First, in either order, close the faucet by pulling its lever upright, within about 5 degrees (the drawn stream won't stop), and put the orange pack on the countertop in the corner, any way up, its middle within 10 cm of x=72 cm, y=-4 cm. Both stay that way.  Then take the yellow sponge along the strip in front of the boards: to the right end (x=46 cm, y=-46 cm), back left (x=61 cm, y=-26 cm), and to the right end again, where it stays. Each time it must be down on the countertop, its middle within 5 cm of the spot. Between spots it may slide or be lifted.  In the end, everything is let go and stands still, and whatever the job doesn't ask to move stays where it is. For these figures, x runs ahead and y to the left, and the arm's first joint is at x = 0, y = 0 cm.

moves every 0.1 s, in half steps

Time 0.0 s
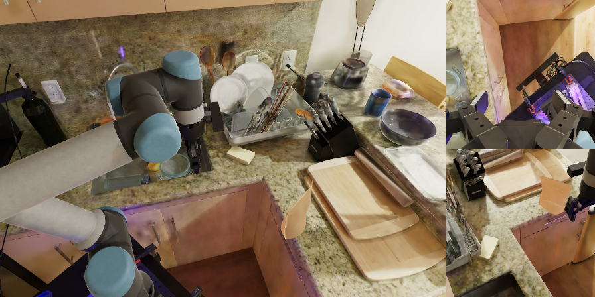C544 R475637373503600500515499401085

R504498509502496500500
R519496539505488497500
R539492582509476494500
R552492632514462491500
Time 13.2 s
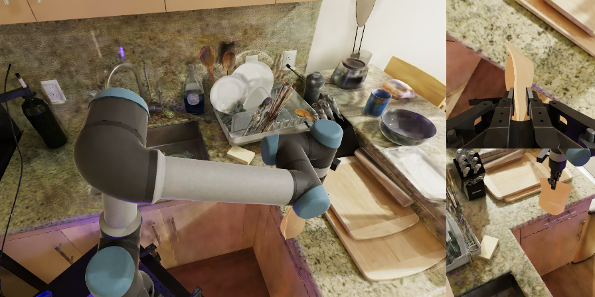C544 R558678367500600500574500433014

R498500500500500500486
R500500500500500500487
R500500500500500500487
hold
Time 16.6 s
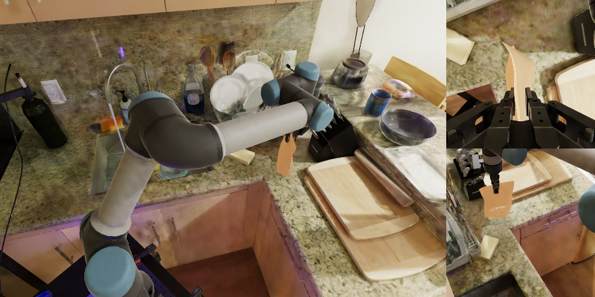C544 R560672435500600501600500497012

R500506502
R500508500
R498508500
R500506500
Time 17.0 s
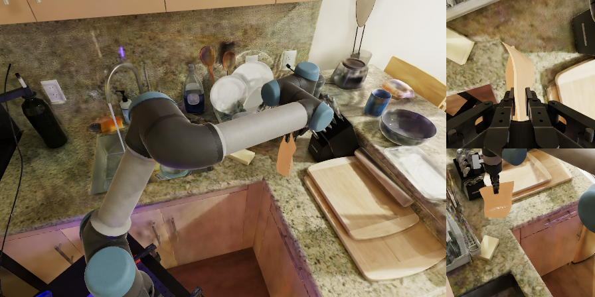C544 R560672435500600500600500497012

R500504500
hold
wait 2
R500510500
R500520500
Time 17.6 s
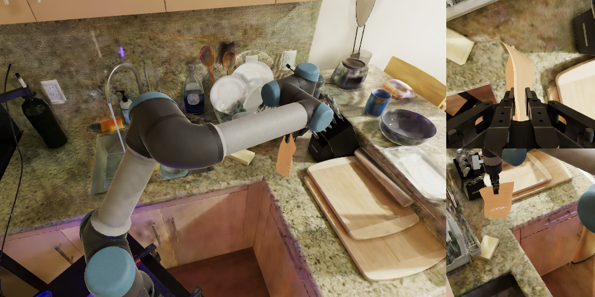C544 R560673435500600500600500497012

R500528500
R500530500
R500520500
R500510500
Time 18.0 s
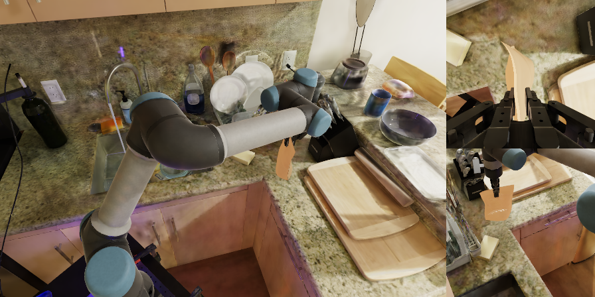C544 R560677435500600500600500497012

R500502500500500500531
R500502500500500500531
R500500500500500500539
R500500500500500500528
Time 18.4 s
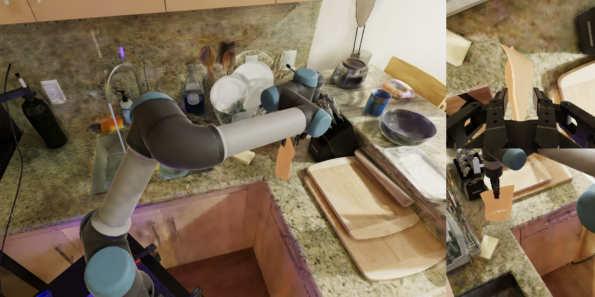C544 R560678435500600500600500497040

R500468500500500500530
R500438500500500500519
R485410499502494500527
R469402497504488501516
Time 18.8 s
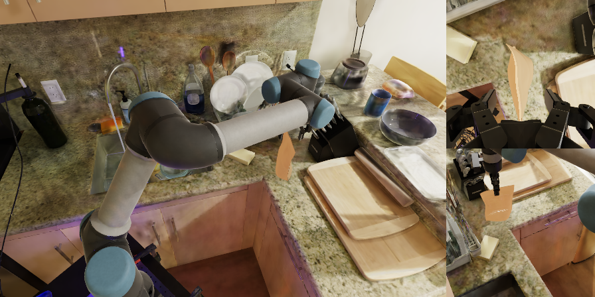C544 R559668435499600501600501499070

R438406496509476504515
R417416494513470505500
R402426493516464507505
R402428493516464507500
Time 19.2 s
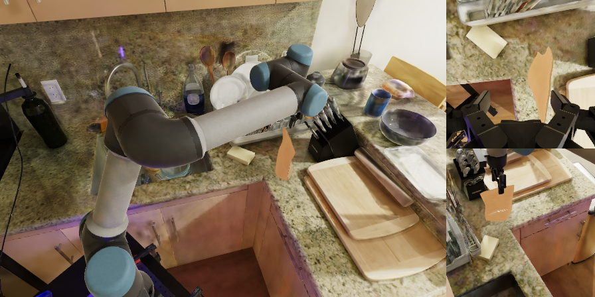C544 R545654434494600508598505518081

R402428493514462507500
R400428492515462505500
R416440492513470505500
R431450495511476504500
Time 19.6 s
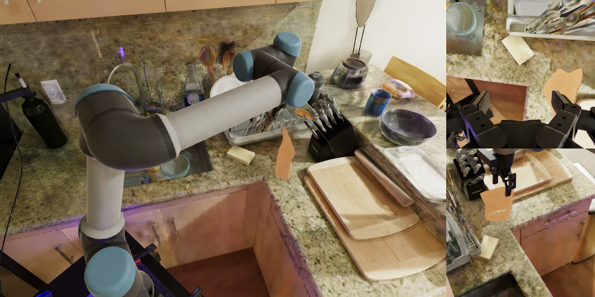C544 R529644433487598514592506539082

R463472498505488503500
R481484498502494500500
R498494498
R498494498
R498494498
R498494498
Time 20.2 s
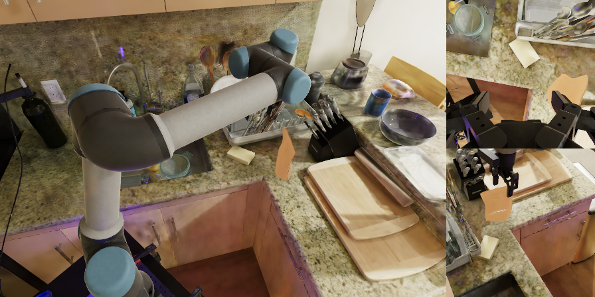C544 R525641432486598515590506543082

R498494500
R500496500
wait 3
R501514506500496502500
R508560525505482505500
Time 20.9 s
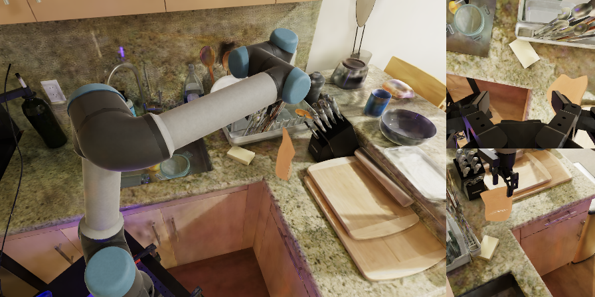C544 R525642433486598515589506545082

R512620546510466508500
R510678563517452511500
R501710567519446512500
R487720562521444514500
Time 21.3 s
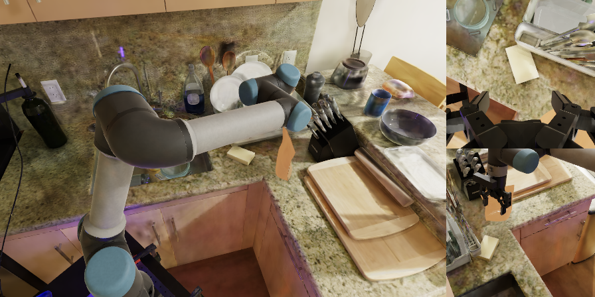C544 R527673444475595520572505569082

R479706552521450514500
R473670537519458510500
R478614521514474507500
R485556507505488503500
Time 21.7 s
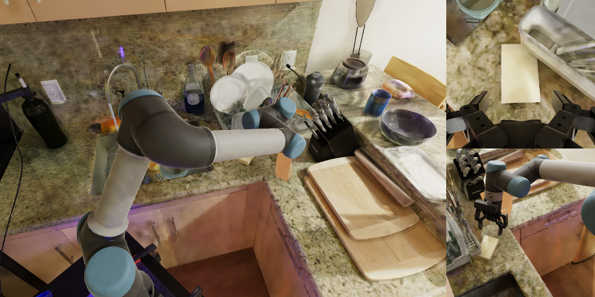C544 R523699450465591523554500584082

R494520501
R498510500
R498508500
R498508500
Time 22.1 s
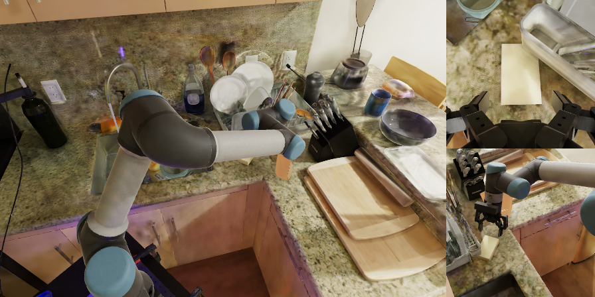C544 R523700450465591522553500585082

R498508500
R498506500
R498504500
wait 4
R498512500
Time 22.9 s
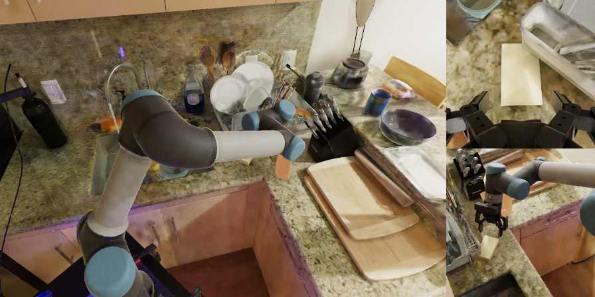C544 R522701450464591522553500585082

R498524500500498500500
R496532501
R497534503
R496526501
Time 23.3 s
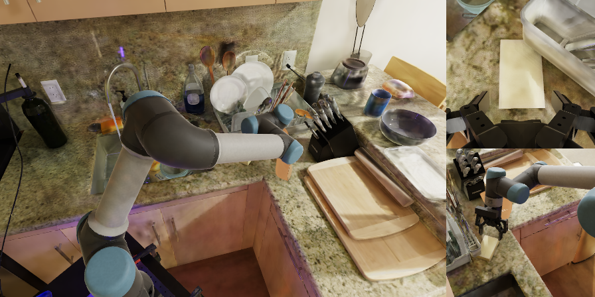C544 R522707450464591522552500585082

R496526501500498500500
R496528501
R497534503
R498526500
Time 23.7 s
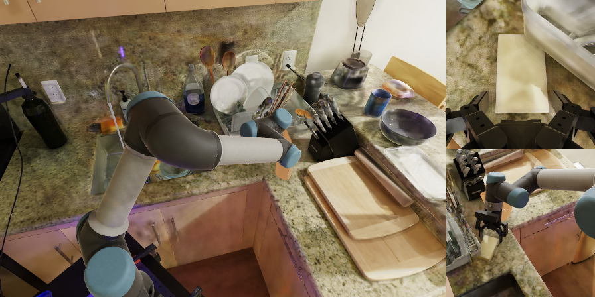C544 R521712451464591522552500586082

R498512500
R500500498
R500496500500498500460
R500498500500498500460
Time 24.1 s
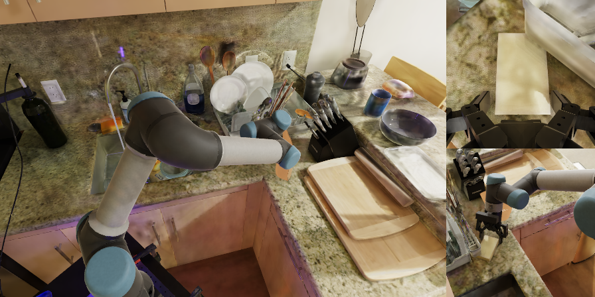C544 R521713451464591521551500586072

R502498500500500500460
R502498500500500500460
R502498500500500500460
R502498500500500500460
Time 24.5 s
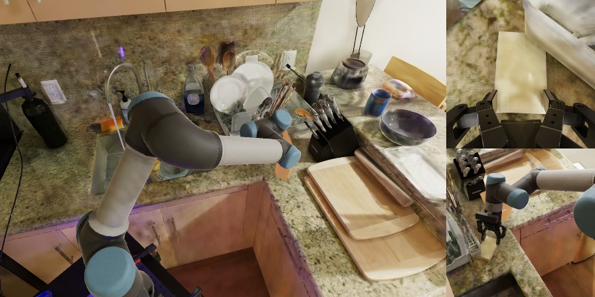C544 R521712451464591521551500586056

R502498500500500500460
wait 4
R499500488
R497498476
R495498466
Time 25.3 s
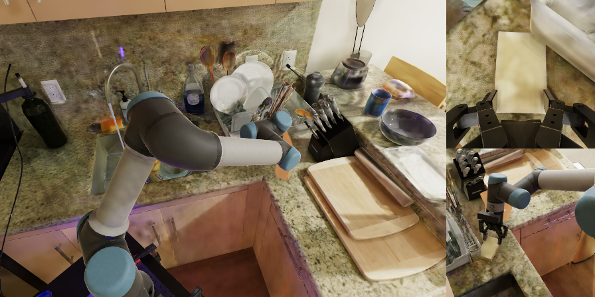C544 R521712448463591521551501586056

R493496467
R494496473
R494496473
R493496471
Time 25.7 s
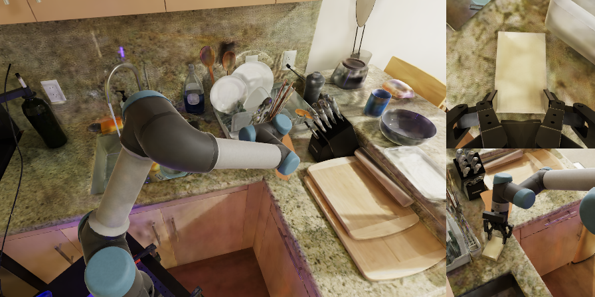C544 R519712443463591521551501586056

R493496467
R493494467
R494496473
R486482466
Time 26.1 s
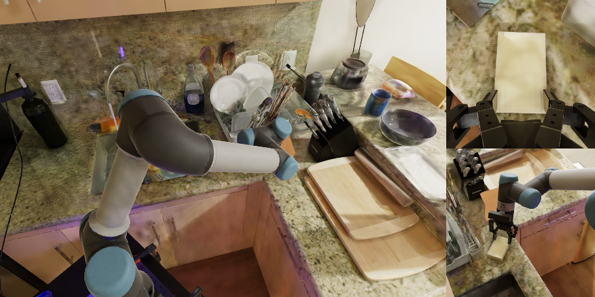C544 R518712437463591521551501586056

R479470460
R468452441
R462446433
R459442425
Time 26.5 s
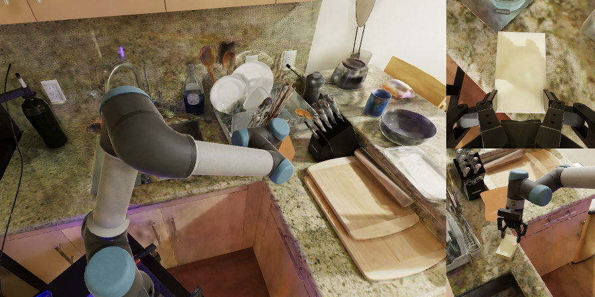C544 R513704427463591521551501586056

R457442428
R467452442
R473462455
R487480476
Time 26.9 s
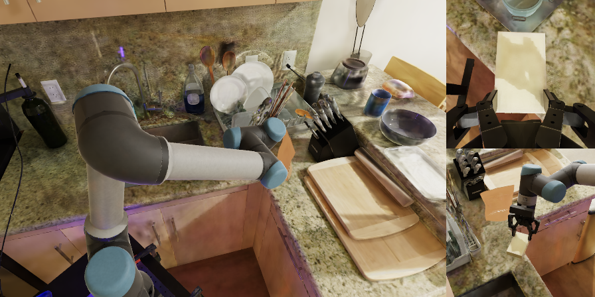C544 R507696417463591521551500586056

R491492488
hold
hold
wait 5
R517500492500504500490
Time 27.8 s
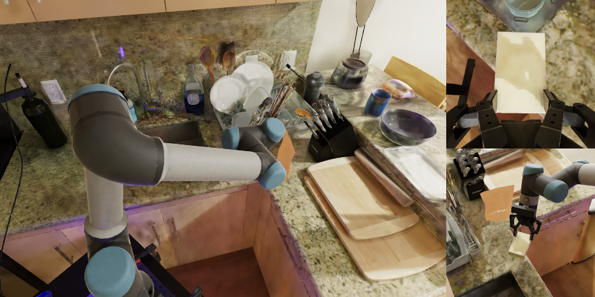C544 R507696416464591521551500586056

R564502467500514500490
R631508428500528500490
R690514380500542500490
R727520331500552500490
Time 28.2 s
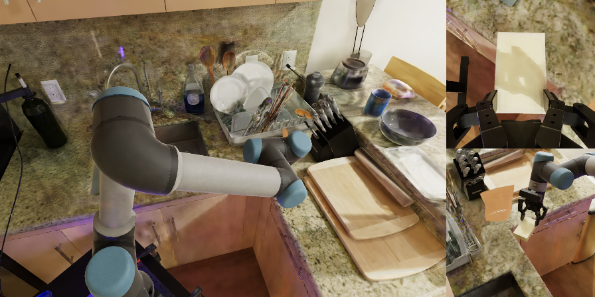C544 R532697401469591528567500575056

R736526283500558500490
R650520348500538502490
R637522326500538502490
R639524289500544502490
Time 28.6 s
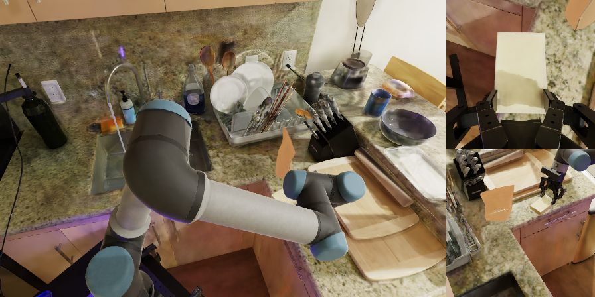C544 R563701367477591536585500553056

R620522313500538500490
R591522320500534500490
R576524315500534500490
R580528281500540500490
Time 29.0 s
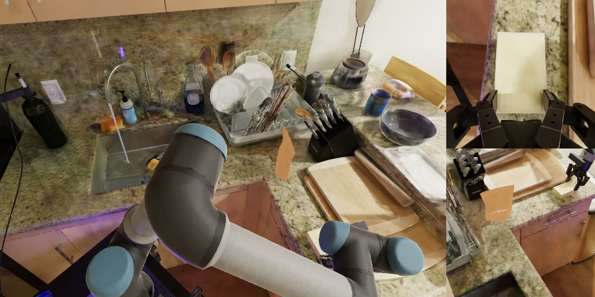C544 R581704330487591540595500531056

R542520359502524502490
R519510438502510500490
R507504486
R502504502
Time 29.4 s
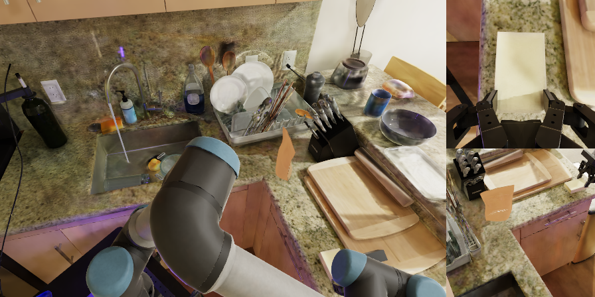C544 R585706317490591541597499524056

hold
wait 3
R500512502
R500524502
R500526502
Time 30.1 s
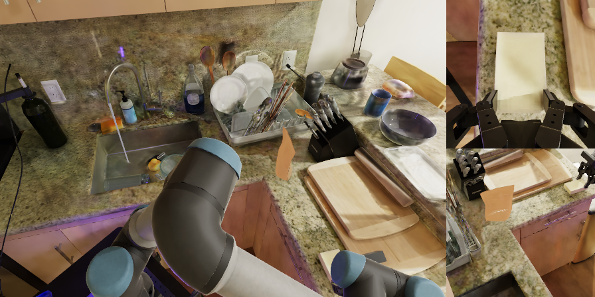C544 R586708317491591541597499524056

R498528500
R498530500
R498528500
R498516502
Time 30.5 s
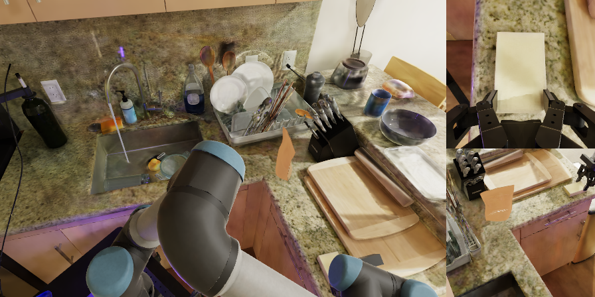C544 R586713317491591541597499524056

R498506500
R495504513
R491502525
R489502533
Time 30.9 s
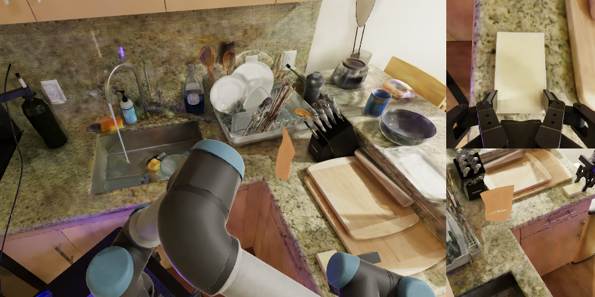C544 R585713320490591541597500524056

R491500533
R491500533
R491498535
R489498535
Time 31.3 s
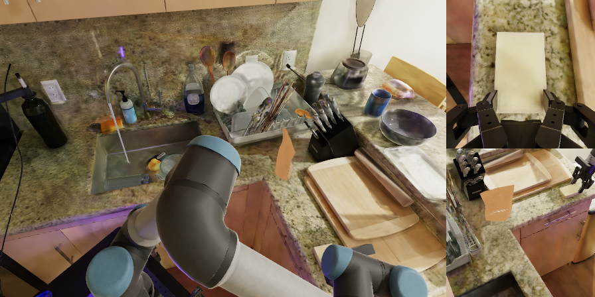C544 R584713326490591541597500523056

R489498535
R491498525
R491498525
R492498526
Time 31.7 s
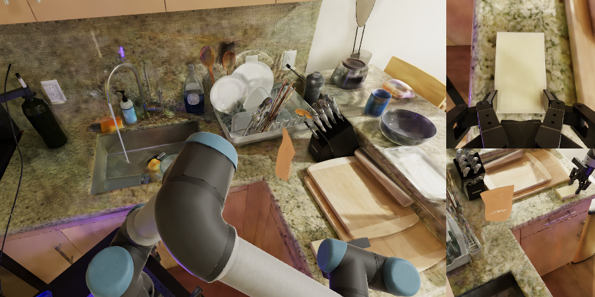C544 R583713330490591541597500523056

R489498535
R489498535
R489498535
R489498533
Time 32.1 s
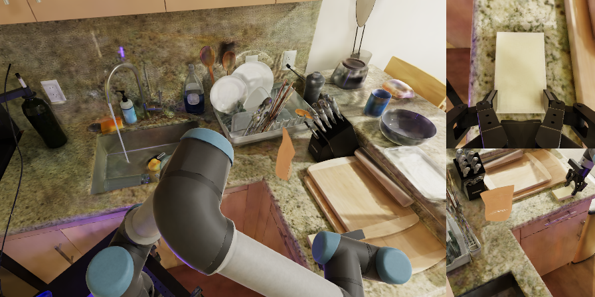C544 R581713336490591541597500523056

R489498533
R489498535
R493498524
R493498524
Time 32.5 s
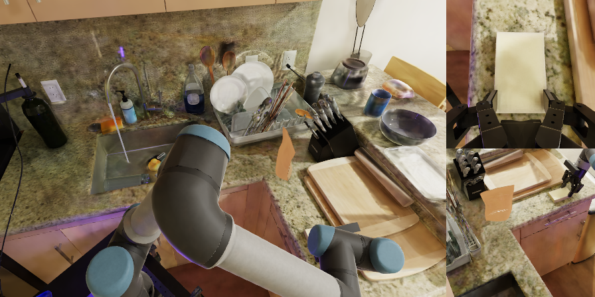C544 R580713341490591541597500523056

R492498526
R489498535
R489498535
R489498533
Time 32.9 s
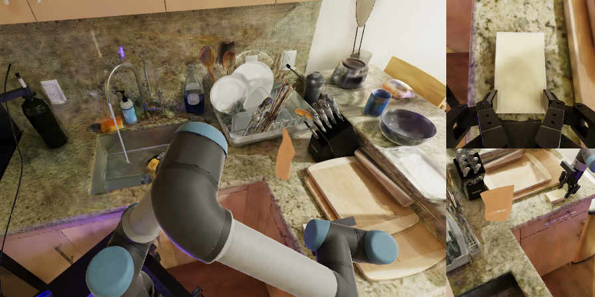C544 R579713346490591541597500523056

R489498533
R489498533
R489498535
R491498525
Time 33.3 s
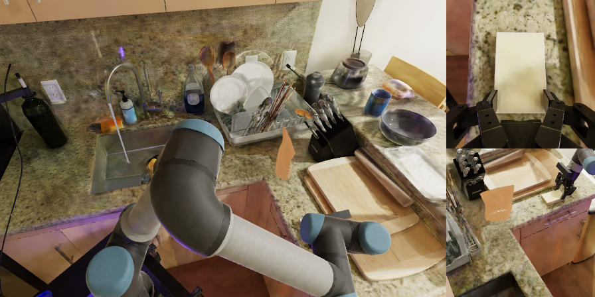C544 R577713352490591541597500523056

R491498525
R490498527
R489498535
R489498535
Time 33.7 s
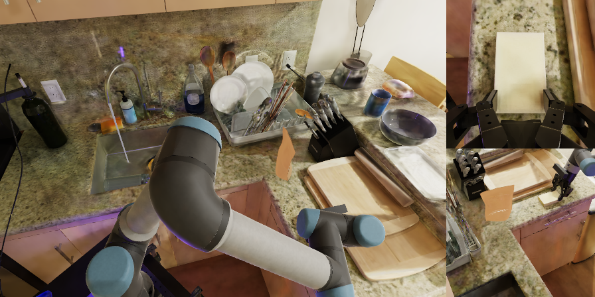C544 R576713357490591541597500523056

R489498533
R489498533
R489498533
R489498535
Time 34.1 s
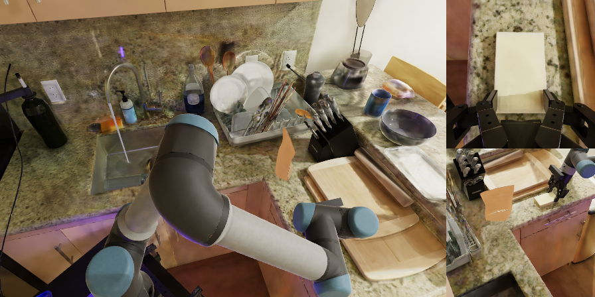C544 R575713363490591541597500523056

R491498525
R491498525
R492498526
R489498533
